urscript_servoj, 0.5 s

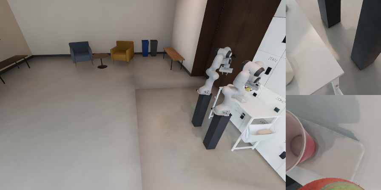R joints -110 17 132 -149 -8 141 44, 396 -63 232, 0 14 -99, 50 -86 -12, 65. L joints 0 6 35 -129 -16 110 -148, 385 471 214, -19 -38 -90, -84 53 -4, 40. Camera -1235 -1528 1206, 7 83 -56, 100 -9 0
servoj([-1.9122, 0.2944, 2.2969, -2.6041, -0.1393, 2.4620, 0.7654]) # right
rq_move(44) # right
servoj([0.0042, 0.1027, 0.6057, -2.2602, -0.2774, 1.9281, -2.5821]) # left
rq_move(126) # left

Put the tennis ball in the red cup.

servoj([-1.8655, -0.0003, 2.4828, -2.3654, 0.0027, 2.3678, 1.3994]) # right
rq_move(61) # right
rq_move(123) # left
